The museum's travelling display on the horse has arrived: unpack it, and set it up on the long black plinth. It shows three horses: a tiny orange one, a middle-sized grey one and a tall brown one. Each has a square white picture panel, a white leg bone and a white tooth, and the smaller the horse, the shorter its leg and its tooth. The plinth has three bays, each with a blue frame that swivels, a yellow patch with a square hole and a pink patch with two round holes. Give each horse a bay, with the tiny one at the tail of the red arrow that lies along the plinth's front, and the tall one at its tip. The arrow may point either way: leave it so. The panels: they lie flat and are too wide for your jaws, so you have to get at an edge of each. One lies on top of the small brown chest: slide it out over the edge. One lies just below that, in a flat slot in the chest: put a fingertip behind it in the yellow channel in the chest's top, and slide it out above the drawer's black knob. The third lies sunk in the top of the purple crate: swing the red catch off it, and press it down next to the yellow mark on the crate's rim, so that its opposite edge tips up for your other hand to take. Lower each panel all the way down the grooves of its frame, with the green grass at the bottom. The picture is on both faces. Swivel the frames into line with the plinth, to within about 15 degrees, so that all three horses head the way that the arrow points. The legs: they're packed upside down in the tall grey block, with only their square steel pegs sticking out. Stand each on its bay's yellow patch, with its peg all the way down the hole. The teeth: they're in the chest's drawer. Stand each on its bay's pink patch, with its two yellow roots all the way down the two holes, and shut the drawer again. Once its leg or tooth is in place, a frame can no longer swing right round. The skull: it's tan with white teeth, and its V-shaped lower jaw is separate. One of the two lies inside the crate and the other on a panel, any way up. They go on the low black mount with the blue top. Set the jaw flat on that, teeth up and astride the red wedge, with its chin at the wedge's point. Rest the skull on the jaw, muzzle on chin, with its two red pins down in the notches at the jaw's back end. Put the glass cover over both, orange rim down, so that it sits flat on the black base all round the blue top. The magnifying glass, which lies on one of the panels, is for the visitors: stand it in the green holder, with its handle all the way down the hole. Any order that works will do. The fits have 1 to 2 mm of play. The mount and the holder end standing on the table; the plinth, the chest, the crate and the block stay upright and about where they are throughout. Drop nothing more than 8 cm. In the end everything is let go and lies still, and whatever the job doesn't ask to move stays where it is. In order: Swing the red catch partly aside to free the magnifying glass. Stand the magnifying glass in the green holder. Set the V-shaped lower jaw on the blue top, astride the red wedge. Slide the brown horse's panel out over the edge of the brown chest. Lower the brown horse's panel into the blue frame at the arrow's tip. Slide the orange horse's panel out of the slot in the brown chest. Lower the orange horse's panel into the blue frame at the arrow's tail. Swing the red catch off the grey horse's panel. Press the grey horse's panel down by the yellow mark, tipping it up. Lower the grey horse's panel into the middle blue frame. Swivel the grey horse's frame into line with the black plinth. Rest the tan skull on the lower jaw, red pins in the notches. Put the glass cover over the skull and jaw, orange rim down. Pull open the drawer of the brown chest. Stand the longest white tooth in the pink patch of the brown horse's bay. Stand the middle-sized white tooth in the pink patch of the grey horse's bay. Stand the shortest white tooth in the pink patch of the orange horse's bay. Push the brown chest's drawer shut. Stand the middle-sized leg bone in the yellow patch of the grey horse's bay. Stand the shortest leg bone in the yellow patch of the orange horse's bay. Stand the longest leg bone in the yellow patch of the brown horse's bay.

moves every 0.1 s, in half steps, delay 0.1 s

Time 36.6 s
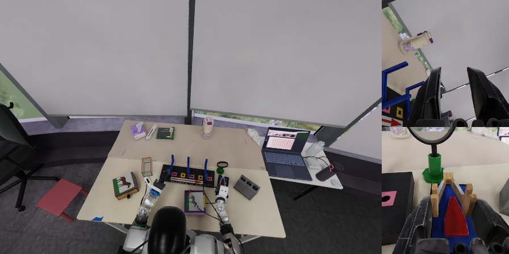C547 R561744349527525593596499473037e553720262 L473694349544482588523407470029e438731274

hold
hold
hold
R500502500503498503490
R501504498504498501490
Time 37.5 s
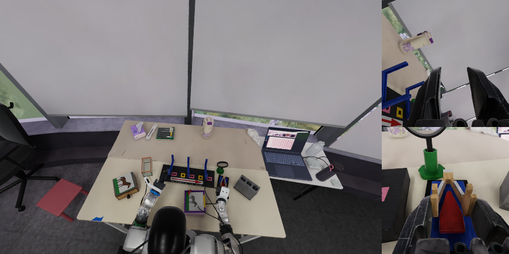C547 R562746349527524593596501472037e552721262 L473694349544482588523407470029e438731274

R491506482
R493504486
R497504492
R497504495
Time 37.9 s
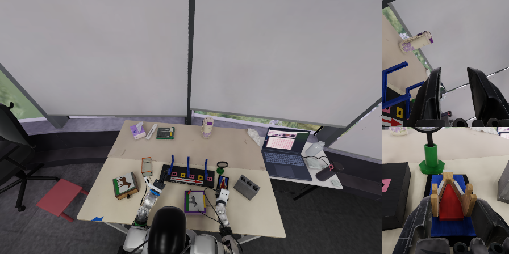C547 R561747347526524594596501473037e552721260 L473694349544482588523407470029e438731274

R497504497
R497504497
R497504497
R497504497
R497504497
R497504497
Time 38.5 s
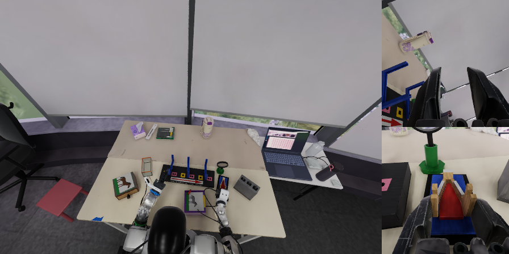C547 R561747346526523594596501473037e552721259 L473694349544482588523407470029e438731274

R498502499
hold
hold
R500502500500500500531 L480510504497494510500
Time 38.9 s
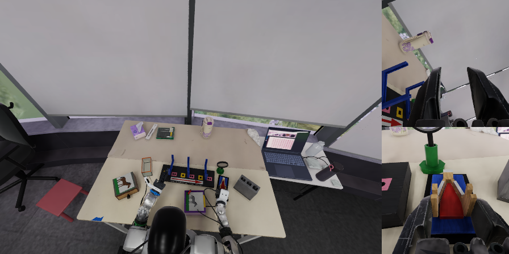C547 R561747346526523594596501473037e552721259 L473694349544482588523407470029e438731274

R500502500500500500531 L464520509493488518500
R494496479500500500526 L437538512485476530500
R490486460500502500508 L419546515479470537500
R485476453 L406552517476464543494
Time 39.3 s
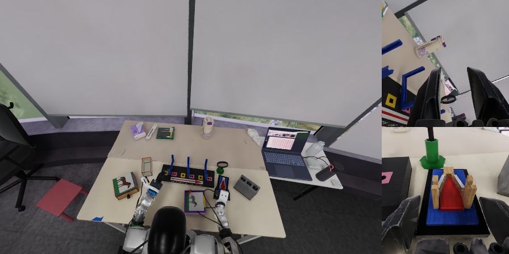C547 R560748345526525593596501473066e552721258 L468698350539490592534409476029e434730273

R485468459506500500500 L402552519475462542494
R493474478506500500500 L399554519473460540489
R497478495508500499500 L395556521472458542492
R503486503506500500500 L394556520471456541490
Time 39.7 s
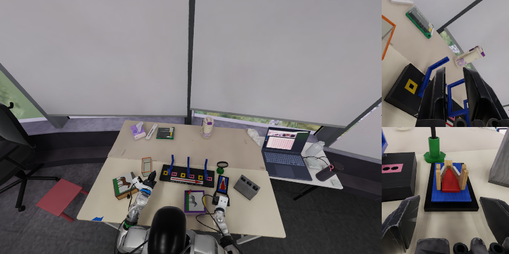C547 R557746336526526593596501473067e553718250 L450709353516515598562421502018e427726272

R504490501 L392556519471454541493
R504494501 L394552517470452538488
R504494501 L394550517470452538492
R504496501 L396552517469452537500
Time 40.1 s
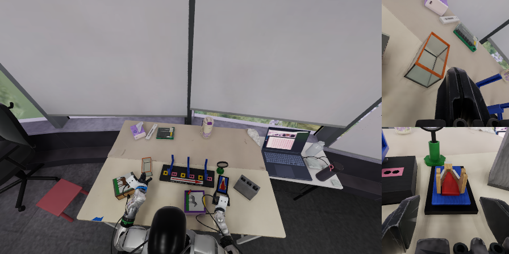C547 R557745336526524593596501473067e553718250 L434718356488531594573438529000e424724273

R502496501 L398552515469452537500
L414544511475460529500
L431532507481468523500
L456516502490482515500
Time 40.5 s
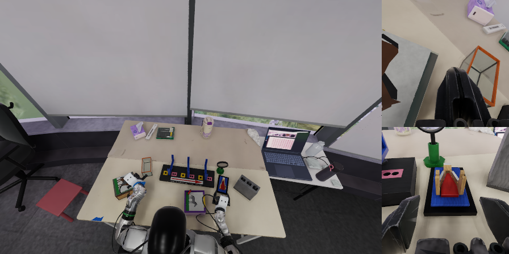C547 R558745336526524594596501473067e553718250 L417728359456542579571463559000e424723279

L475502502496490507500
L487496502
L490494502
L493492502
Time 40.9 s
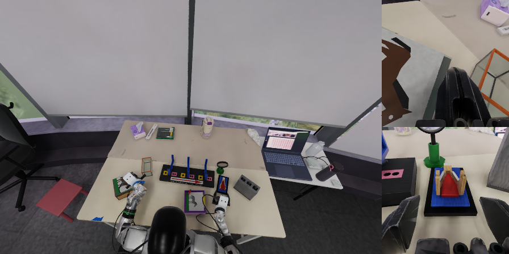C547 R558745336526524594596501473067e553718250 L414730359451544575570468564000e424723281

L493492502
L493492502
L494494500
L497496500
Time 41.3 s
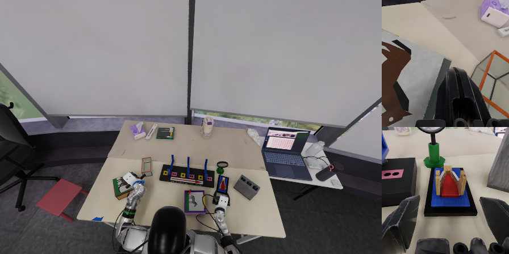C547 R557744336526524594596501473067e553718250 L414729359450543575570468565000e424723281

hold
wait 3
L500508500
L499518502
L500524500
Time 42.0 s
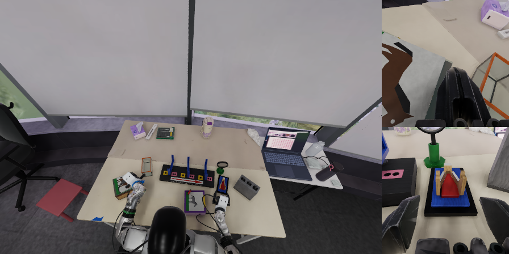C547 R557744336526524594596501473067e553718250 L413729359449542575569468565000e424723281

L501528498
L492520494
L482514487
L472508484
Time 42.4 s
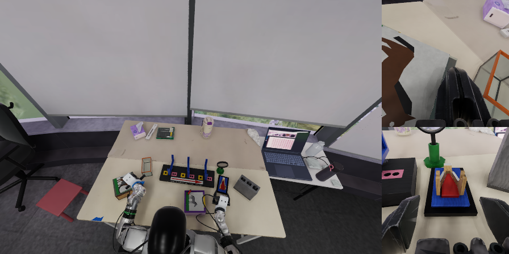C547 R557744336526524594596501473067e553718250 L412732359449542575569468565000e424723280

L469502484
L470502483
L470502483
L472504484
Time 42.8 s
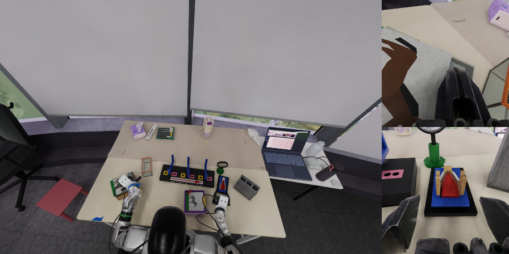C547 R557744336526524594596501473067e553718250 L406732356448542575569468565000e421722276

L473502485
L483504489
L491504492
L500494497
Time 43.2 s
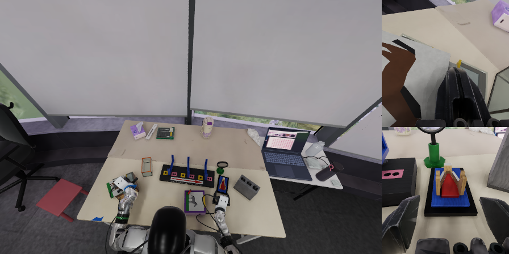C547 R557744336526524594596501473067e553718250 L402732354449541575569468565000e419721274

L504480498
L506472500
L507470501
L506484500
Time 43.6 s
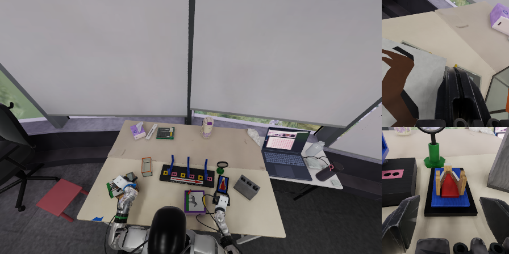C547 R557744336526524594596501473067e553718250 L402728354448542575569468565000e418720274

L504494498
hold
hold
hold
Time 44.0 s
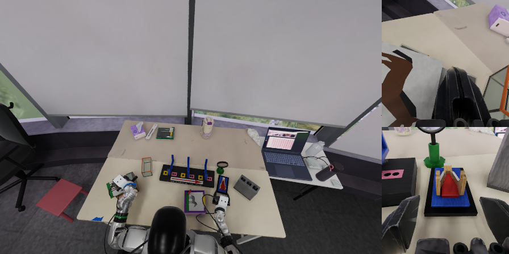C547 R557744336526524594596501473067e553718250 L403727354449542575569468565000e418719275

hold
L500500484495506515500
L499500470492510528500
L502498449488516548500
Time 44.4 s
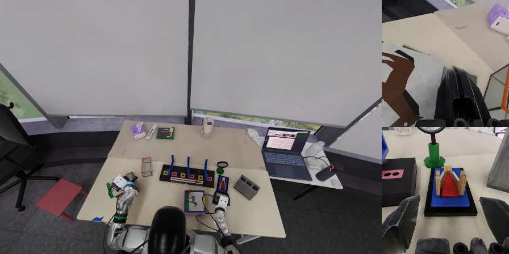C547 R557744336526524594596501473067e553718250 L403727352448541575571472564000e417718273

L505496436485522561500
L504494430484526571514
L502494433486528572506
L498496438486528572506
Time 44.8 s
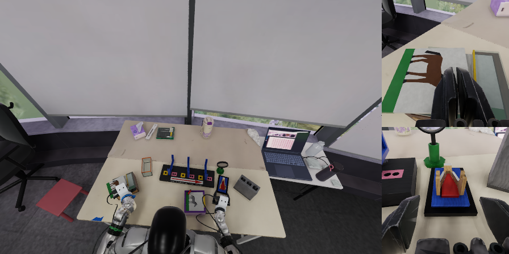C547 R557744336526524594596501473067e553718250 L402727342445532577582502557004e413714262

L494498439486528575500
L491502445485530576512
L489506448485530576510
L483514452484530578513
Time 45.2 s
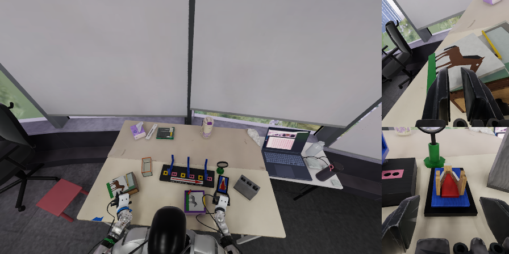C547 R557744336526524594596501473067e553718250 L400728329449514585578550538016e411704248

L481518452482530579509
L478522458479530580512
L475524458478528581508
L475526465478528581500
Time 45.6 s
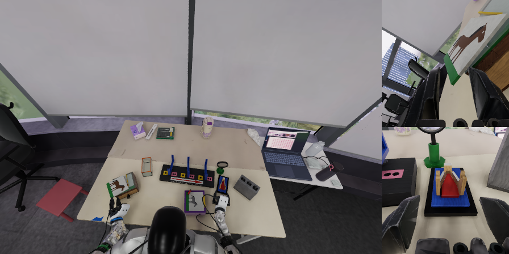C547 R557744336526524594596501473067e553718250 L397730322462501592550585519032e410697245

L472526468475526581500
L475524474477522567500
L477522478482516553500
L484518481488508529500
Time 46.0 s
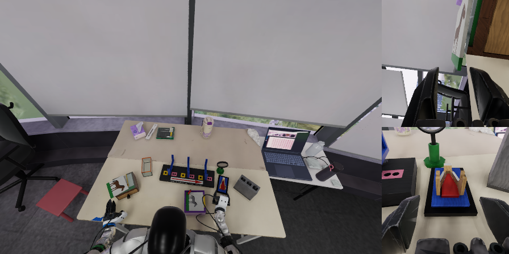C547 R557744336526524594596501473067e553718250 L393732320476497597513599506034e408695247

L489514485493502515500
L493510486493498505500
L492510488495498503500
L492510488496498502500
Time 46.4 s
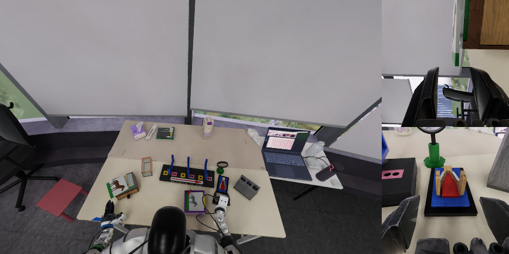C547 R557744336526524594596501473067e553718250 L392733319481497598501600503034e407694248

L492510488495498503500
L495508490
L498506493
L498504496
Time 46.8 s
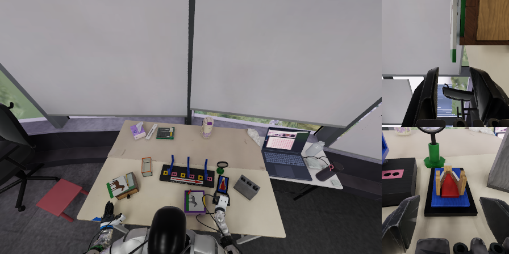C547 R557744336526524594596501473067e553718250 L392734318480499598500600501034e408694248

L498502496
hold
hold
hold
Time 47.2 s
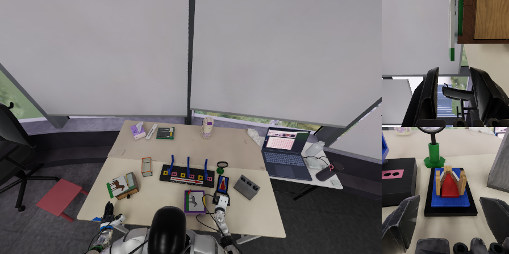C547 R557744336526524594596501473067e553718250 L391734317480500598500600500034e407694248

hold
R483488501503496508500 L496498523
R463478503504490517500 L492498543
R434458507508482531500 L486498559
R414446508510474540500 L483502559
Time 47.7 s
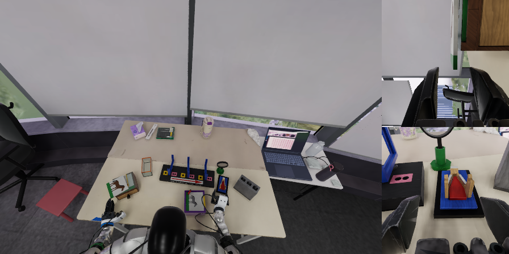C547 R555743337523523595597505475067e553717250 L391733321481498598500600502034e407695250

R401438508512472544500 L482502558
R397436507512470547500 L483502554
R396436508512470547482 L488502532
R394436507511470549482 L494500513
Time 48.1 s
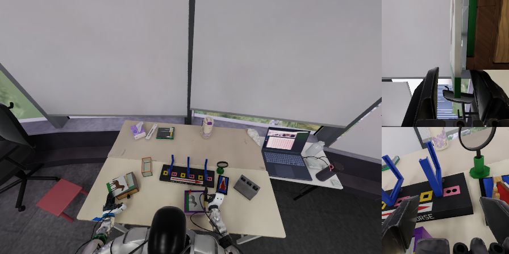C547 R537731339500518598594534494064e554717251 L389734332480499598500600501034e406699256

R393438506511468549480 L496498505500500500466
R394438504511468549489 L498496506501500498466
R394440504511468549485 L499472504501500498481
R392440503508468549489 L499452504
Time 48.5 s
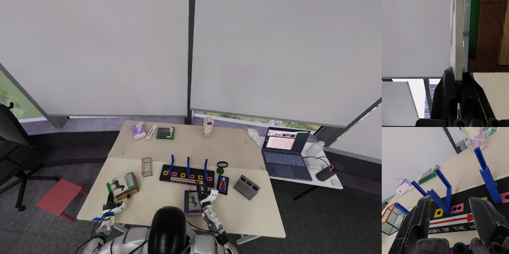C547 R519718341478506597579559514039e551721256 L388734333480499598500600500005e406698257

R395442503509468547494 L519424511505504497500
R397442501508468546500 L539406522512506495500
R415456501506474536500 L575410532519514490496
R432468500504478529500 L600418540524518487496
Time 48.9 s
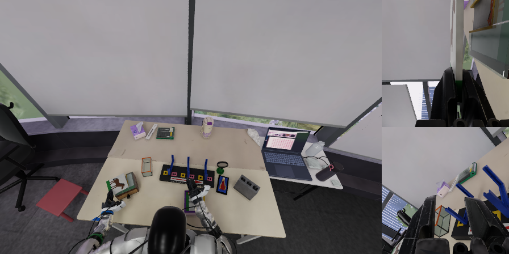C547 R502706342462490592555577532032e545726263 L392724333483501599502600499005e405691255

R460488498500488516500 L617432542527520484496
R479496497499494507500 L619444539526522485496
R491500498 L622460536523522485496
R493500499 L625474533522522487496
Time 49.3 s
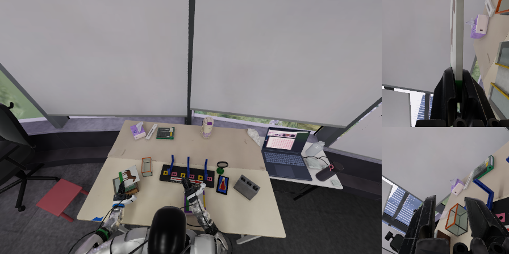C547 R496704342457485589547581536032e542728267 L409714340493489599511599512005e404691257

R493500499 L627484532522522487496
R493500499 L627494530520524488496
R494498498 L629500528520524488496
L630502526520526488496
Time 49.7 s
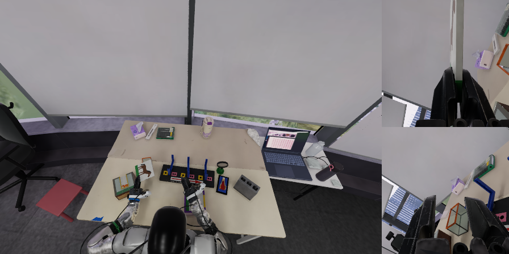C547 R495704342457485589546581536032e541728267 L431709347504475597523594524005e407704266

L630502529520524488496
L629500531522526490496
L627494530522524490496
L626488528525524490496
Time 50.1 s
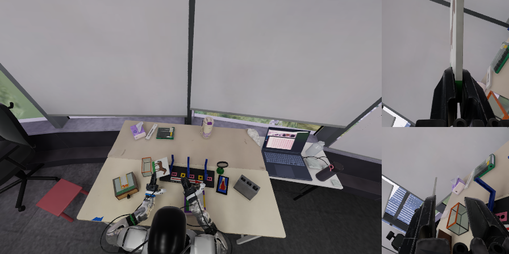C547 R495704342457485589546582536032e541728267 L457710354515462591537588530005e418718280

L602484522521520491496
L579484515518516494496
L544484506514510496496
L526482501511508496496
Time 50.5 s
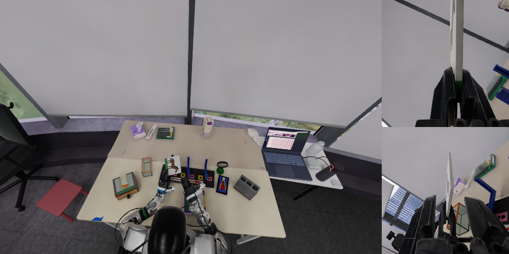C547 R495704342457485589545582536032e541728267 L473710358522454586544583534005e428722288

L513480498510506498496
L513476498508504497496
L511476496507504498496
L511476496507504498496
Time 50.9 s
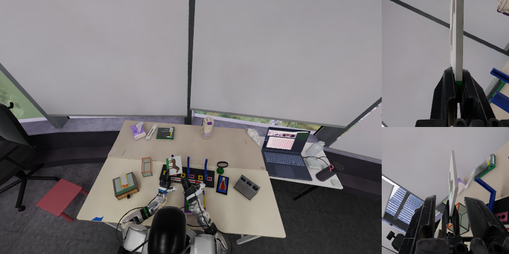C547 R495704342457485589545582536032e541728267 L474711359523453585545583534005e429723289

L510482498507504498496
L506490500
L504494498
hold
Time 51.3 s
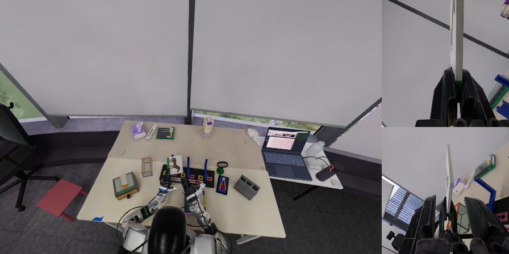C547 R495704342457485589545582536032e541728267 L475708358523450583546581536005e430722290

hold
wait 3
R492496525500500500491
R484492550500500500491
R479498558497500500495
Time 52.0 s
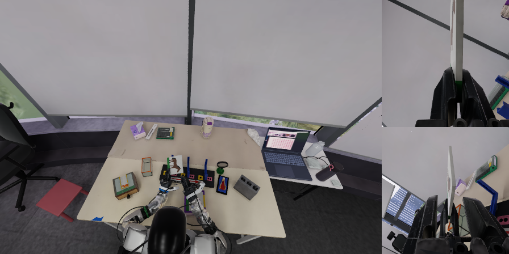C547 R494702344456483588545581537026e540728270 L475708358524450583546581536005e430722290

R477506554
R487510534
R495510515
R500510503497500497477
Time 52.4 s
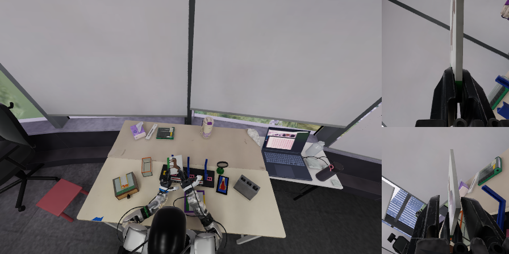C547 R491701352457484589544582537023e537728278 L475708358524450583546581536005e430722290

R500506503498500499477
R500504503498500499490
hold
hold
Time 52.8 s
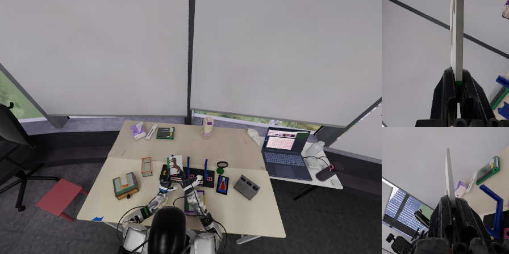C547 R491702353457485589545582536005e537728278 L475708358523450583546581536005e430722290

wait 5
L500500500500500500515
L500500500500500500515
L499500502500500500511
R503498500
R503498500
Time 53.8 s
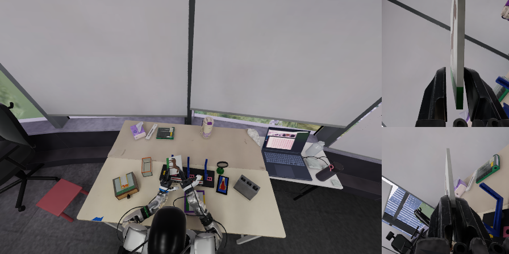C547 R490702353456486589545582536005e537728278 L475708358524449583547581536019e430722290

L496502502
hold
L493512484
L489522467
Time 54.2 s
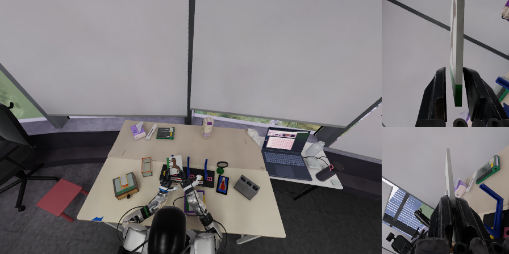C547 R491702353456485589545582536005e537728278 L475708358524449583547581536019e430722290

L484534445
L485538432
L488534434
L493526444
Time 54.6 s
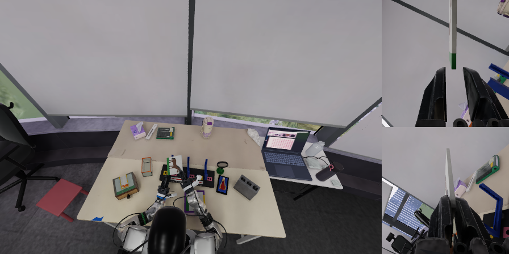C547 R491702353456486589545582535005e537727278 L472714349523450584546581536019e427724283

R515496505495500488496 L499514465
R528496508490498478496 L501506483
R550492516481500460496 L504502493
R566490522475500450496 L504504493
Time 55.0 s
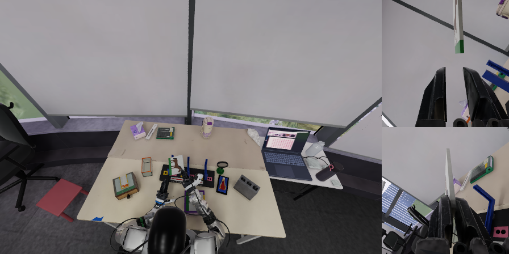C547 R493702353455491589551579534005e540726279 L471716344523449583546581537019e425724279

R577488524471504441496 L504504493
R581490522470508440496 L502504494
R587494524471514441496 L501504496
R591494525474518441496e511442536 L501504498
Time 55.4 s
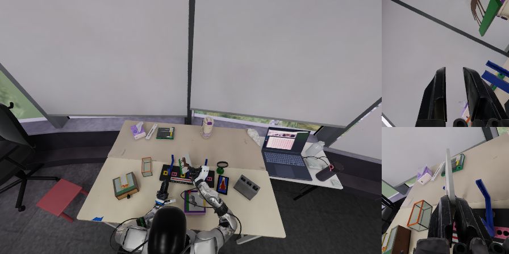C547 R506700357460523589580556521005e553710288 L471716344523449583546581537019e425724279

R596492526478522442496e489464541 L501502498
R600490525482524440496
R607486525487528441496
R603488524490530444496
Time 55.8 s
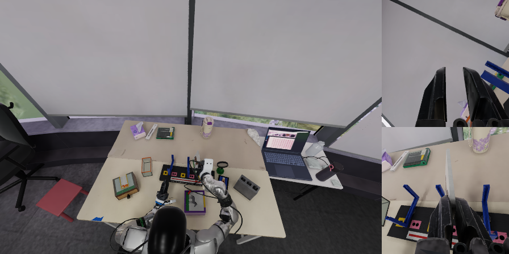C547 R519699361479542588595529509005e553701294 L471717343524449583546581536019e425724279

R574508518492522459496e495484512
R553524511495516475496e493512505
R532514506499510489496
R526496504504508495496
